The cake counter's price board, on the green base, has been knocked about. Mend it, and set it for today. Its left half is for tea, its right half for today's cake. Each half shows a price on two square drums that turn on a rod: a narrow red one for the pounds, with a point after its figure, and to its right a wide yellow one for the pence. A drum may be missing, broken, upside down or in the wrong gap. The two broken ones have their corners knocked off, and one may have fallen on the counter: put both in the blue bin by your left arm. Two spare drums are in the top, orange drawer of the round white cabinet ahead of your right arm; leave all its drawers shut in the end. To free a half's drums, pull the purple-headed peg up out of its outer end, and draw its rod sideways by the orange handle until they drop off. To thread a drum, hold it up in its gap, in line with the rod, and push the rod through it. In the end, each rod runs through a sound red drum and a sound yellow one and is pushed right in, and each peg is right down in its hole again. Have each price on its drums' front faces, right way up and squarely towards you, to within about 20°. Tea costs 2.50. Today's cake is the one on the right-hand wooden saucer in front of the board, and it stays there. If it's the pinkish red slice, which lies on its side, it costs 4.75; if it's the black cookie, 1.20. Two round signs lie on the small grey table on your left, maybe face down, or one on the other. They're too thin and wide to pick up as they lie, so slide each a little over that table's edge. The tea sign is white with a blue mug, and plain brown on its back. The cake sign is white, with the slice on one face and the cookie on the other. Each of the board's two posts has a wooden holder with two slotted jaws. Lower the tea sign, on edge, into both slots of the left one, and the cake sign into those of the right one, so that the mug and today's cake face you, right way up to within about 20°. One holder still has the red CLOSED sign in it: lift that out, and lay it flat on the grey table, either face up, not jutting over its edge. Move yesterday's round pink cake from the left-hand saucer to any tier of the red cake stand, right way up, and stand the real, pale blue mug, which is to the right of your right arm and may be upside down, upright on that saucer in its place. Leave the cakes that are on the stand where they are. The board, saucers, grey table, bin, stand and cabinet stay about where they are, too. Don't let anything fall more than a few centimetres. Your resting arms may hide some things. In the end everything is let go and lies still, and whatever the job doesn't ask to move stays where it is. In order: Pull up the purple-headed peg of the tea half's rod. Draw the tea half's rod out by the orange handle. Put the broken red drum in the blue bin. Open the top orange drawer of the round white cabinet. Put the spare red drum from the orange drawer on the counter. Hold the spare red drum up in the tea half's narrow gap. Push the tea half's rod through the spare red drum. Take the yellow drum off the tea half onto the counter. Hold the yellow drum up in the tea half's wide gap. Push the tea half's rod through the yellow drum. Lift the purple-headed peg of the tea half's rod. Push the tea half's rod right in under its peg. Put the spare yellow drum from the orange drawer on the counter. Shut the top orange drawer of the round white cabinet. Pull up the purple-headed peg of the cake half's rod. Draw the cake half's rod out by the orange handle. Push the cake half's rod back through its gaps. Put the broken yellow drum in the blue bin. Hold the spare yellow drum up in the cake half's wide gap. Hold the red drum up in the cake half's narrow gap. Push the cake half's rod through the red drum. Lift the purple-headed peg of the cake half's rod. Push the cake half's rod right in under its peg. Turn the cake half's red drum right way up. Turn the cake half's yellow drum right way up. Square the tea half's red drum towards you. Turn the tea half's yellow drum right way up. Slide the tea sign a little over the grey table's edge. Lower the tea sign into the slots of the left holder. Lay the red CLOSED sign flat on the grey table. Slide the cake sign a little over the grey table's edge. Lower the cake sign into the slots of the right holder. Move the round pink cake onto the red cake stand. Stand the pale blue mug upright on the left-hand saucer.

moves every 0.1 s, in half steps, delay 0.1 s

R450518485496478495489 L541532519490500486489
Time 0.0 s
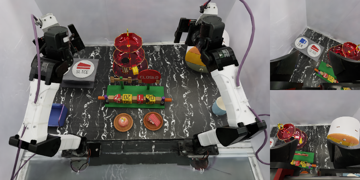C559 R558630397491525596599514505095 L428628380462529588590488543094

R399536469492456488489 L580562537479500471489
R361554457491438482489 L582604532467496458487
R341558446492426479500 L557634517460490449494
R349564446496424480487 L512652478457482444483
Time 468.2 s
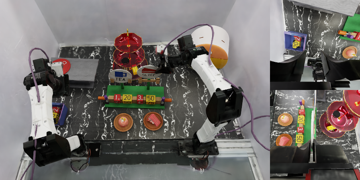C559 R525680381413548508504491600004 L412686353493589545599500514045

R503512503
R503508503
R502506501
R501506502
R501506502
R501506502
R501504502
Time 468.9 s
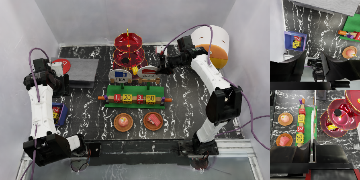C559 R526681382413548507504492600004 L412686353493589545599500514045

hold
hold
hold
hold
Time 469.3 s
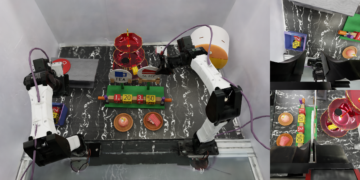C559 R526682382413549507504493600004 L412686353493589545599500514045

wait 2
R503506503
R503512503498502499498
R503514503
R503518503495500497498
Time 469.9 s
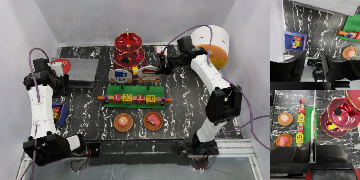C559 R526683382413549507505493600004 L412686353493589545599500515045

R501518504495500497498
R501516504
R503514503495500497498
R502512501
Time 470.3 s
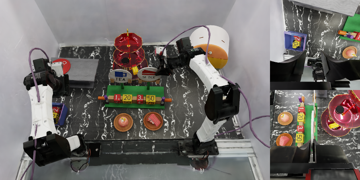C559 R526685383413549506505496600004 L412686353493589545599500515045

R502512501495500497498
R502512501
R502514501495500497498
R502512499
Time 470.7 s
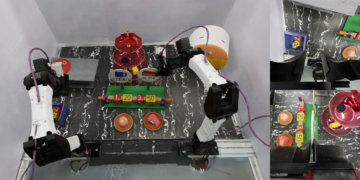C559 R526688383414550505505499600004 L412686353493589545599500515045

R502514499495500497498
R502516499
R502516499495500497498
R502518501493500498498
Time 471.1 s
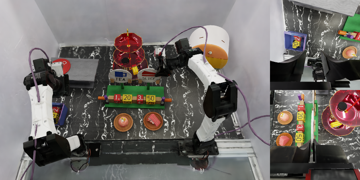C559 R526690383414550504505501600004 L412686353493589545599500515045

R501518502495500497498
R501516502
R500514500495500497498
R500500500500500500498
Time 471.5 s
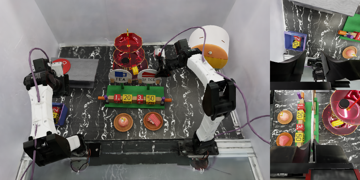C559 R526692384414551503505503600004 L412686353493589545599500515045

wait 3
R500500500500500500534 L501452516504504499508
R500500500500500500534 L501404533508510500508
R514492498500500500528 L519392536515514500508
R529484498 L540410524516518499500
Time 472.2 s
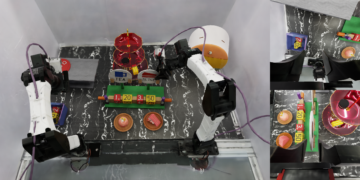C559 R526692384414551503505503600036 L411680358492588548599501514053

R546474493 L576472490509522495508
R555460490499502498500 L593508475508520493507
R561446480498510499500 L609538466513516494510
R566438468494518495500 L613558465518512497506
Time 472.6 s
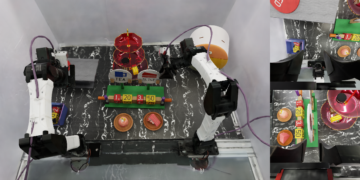C559 R533690385415552506509504599037 L422676359500585552600500501061

R572428448489536491500 L611568474522508498508
R580410431488552487500 L608572485526504497505
R586408417482570480500 L606572492528500496510
R593422411474584474500 L607570496530496495507
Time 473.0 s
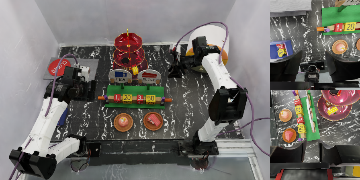C559 R546679379420556522531507595037 L445693349508583555599500485072

R594458423465596473500 L608560492531494493505
R596490435459604472500 L607554488531492493500
R594530452456608471500 L605542476533492491500
R596554464456612471500 L603536468532490489500
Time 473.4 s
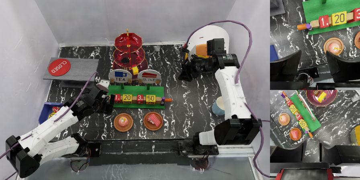C559 R558672369442568544569513571037 L464706342514578561597502475077

R594572464460612470500 L597536461528490490500
R593576461465612466500 L590536459526488490500
R589556433473612464500 L565540485522486489500
R589536405479612462500 L542546509519484488500
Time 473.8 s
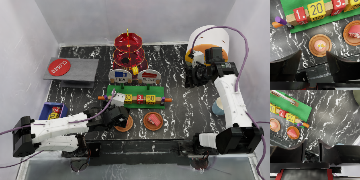C559 R569686361477586546596512526037 L481715331519573566595504469077

R571510423489584470500 L514528527516482489500
R553498447496556478500 L507506525512486492500
R535496477498530486500 L506486521510490493500
R524500489497516488500 L501484518509492495500
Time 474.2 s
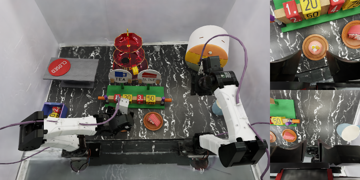C559 R576687353499589546600504494037 L483720332518570569597501474077

R518500491499510490500 L498488515508494498500
R516500491499506490500 L496488516508494500500
R513498494500504492500 L496490514506494500500
R507498496 L495492510504496501500
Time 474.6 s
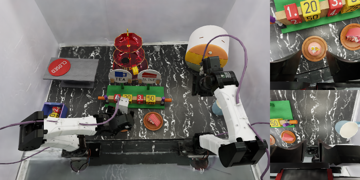C559 R577687352503589545599501490037 L483719334517568571597501475077

R503498497 L498494507
L501494502
L502496499
L502496499
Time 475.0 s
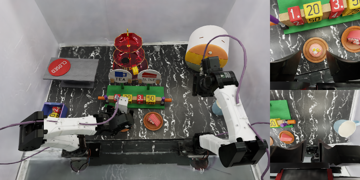C559 R578687352505589545599500489037 L482719334516568572597501477077

L502496499
L502496499
hold
hold
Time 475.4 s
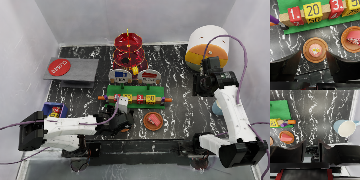C559 R578687352505589545599500489037 L483718335517567572597501477077

hold
hold
hold
hold
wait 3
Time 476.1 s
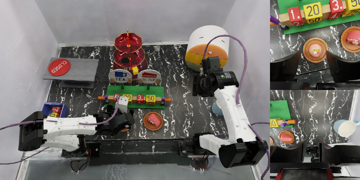C559 R578687352505589545599500489037 L482718335516568572597501477077

hold
L505518494500500500495
L508534493500500500495
L510540491
L507548496
L503548497
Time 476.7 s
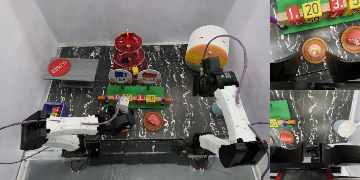C559 R578687352505589545599500489037 L483721334516568572597502477073

L501544502
L502538501
L502534501
L500532500
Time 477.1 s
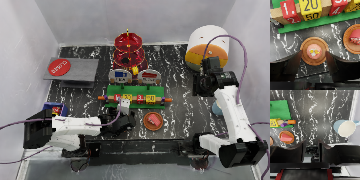C559 R578687352505589545599500489037 L484725335516568572597501477073

L498534499
L495536497
L495532497
L493526498
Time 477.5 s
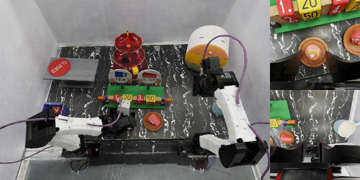C559 R578687352505589545599500489037 L484727335516568572597501477073

L493520498
L493520498
L491520496501500502495
L491520496501500502495
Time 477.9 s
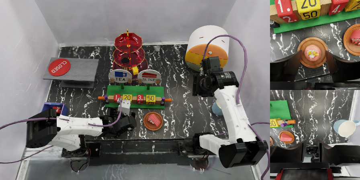C559 R578687352505589545599500489037 L485728335517567572597500477071

L491518496501500502490
L498510499501500502490
L502502499500500500490
L502498501500500500490
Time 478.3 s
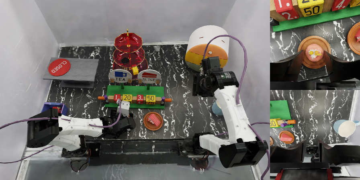C559 R578687352505589545599500489037 L483730334516568572597502477058

L502496501501500498490
L502496499501500498490
L502496499502500499490
L500498500500500500490
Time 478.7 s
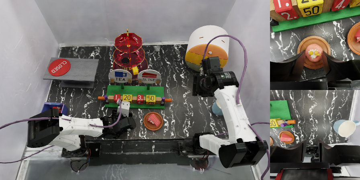C559 R578687352505589545599500489037 L484730335516568572597501477046

L499498502500500500490
L498498501500500500495
L500498500500500500495
L500498500500500500495
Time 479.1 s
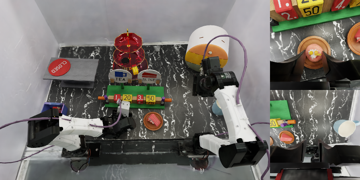C559 R578687352505589545599500489037 L484730335516568572597501477046

L500498500500500500505
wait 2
R548512509502520499513 L499468502
R597522518502538499513 L499438504
R634534524504554499520 L501392516500504500500
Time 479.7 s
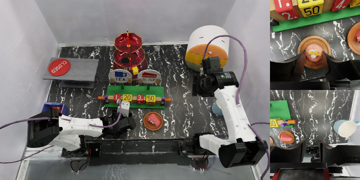C559 R583689352508589544598500483049 L483728334516568572597502477046

R644534529506556498512 L504362528
R627540534506548498508 L494350537499508504500
R619544536506544498500 L487356535495514510500
R584552532506532498500 L484360530492518515500
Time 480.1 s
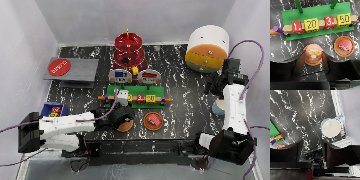C559 R604695354522589540588499453060 L486703342519563575598495479046

R555560524508520498500 L486360529490520515500
R526542517506510498500 L487360529490522515500
R517520516506506498500 L491366532488522516500
R515496516508504498500 L491392542486524517500
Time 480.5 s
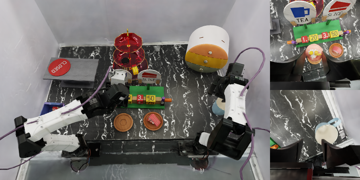C559 R609703356524589539585499448060 L484676350522561576597496476046

R514496513506504498500 L495410554486524517500
R510498507 L495442576485526515500
R509500504 L501462598487526512500
R507500502 L506486621488528510500
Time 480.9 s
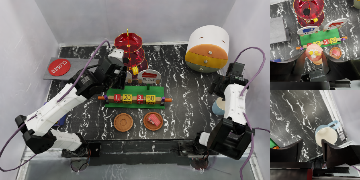C559 R610702357526588541585500447060 L481661364520564574597500474046

R504500501 L512500636491530505500
L519504644494532502500
L523500652497532497500
L531492651502530493500
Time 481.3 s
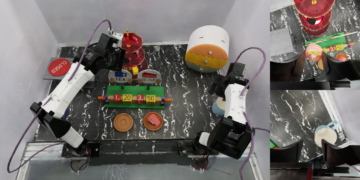C559 R611703357526588540585500447060 L478663387519570569595503470046

L534492646506530492500
L539502626508526491500
L540510609508524491500
L545518591510520491500
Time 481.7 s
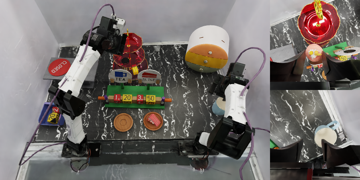C559 R611703357526588540585500447060 L481665408524568569594503465046

L549516584513518488500
L542506559513514488500
L533490542513514488500
L525478528511512488500
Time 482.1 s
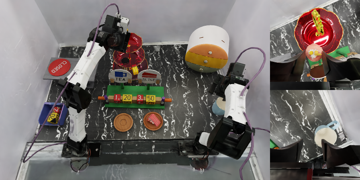C559 R611703357526588540585500447060 L484670416526567569593503462046

L523482522510512491500
L521486521508510491500
L518490518506510492500
L515492516506508492500
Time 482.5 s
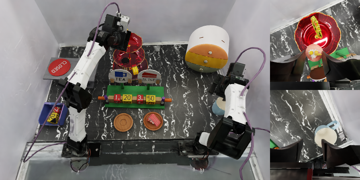C559 R611703357526588540584500446060 L485668417529565570592502460046

L512492511505506494500
L508492506503504497500
L504496501
hold
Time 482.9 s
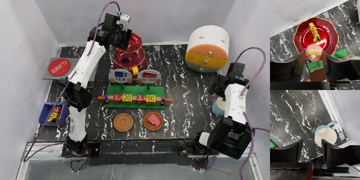C559 R611703357526588541584500446060 L487667419533563571591500458046

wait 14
L502508501496500501500
L507514502492500502500
L512520505489500505500
L514524506487500506500
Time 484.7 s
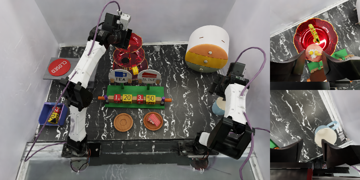C559 R611703357526588541584500446060 L487667420533563570591500458046

L510530499487500506500
L504534493487500506500
L500530487491500505500
L504526491494500502500
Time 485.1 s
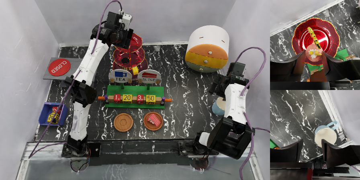C559 R611703357526588541584500446060 L488670421531567567591500458046

L504528493
L505504494
L504492493
L504494491
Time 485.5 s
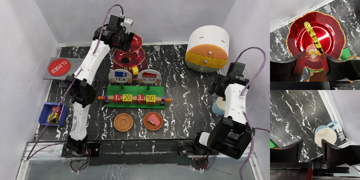C559 R611703357526588541584500446060 L488677422530569565591500458046

L504494491
L504494491
L504496491
L503496489
